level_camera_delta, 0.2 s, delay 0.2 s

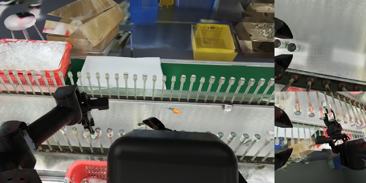R 38 673 429, -56 36 75, -4 -91 41, 44. L -222 930 587, 12 99 5, 13 3 -99, 35. Camera 1063, 0 75 67, 100 0 0

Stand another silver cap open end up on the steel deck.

R499500500521487472501 L507453513519481481501
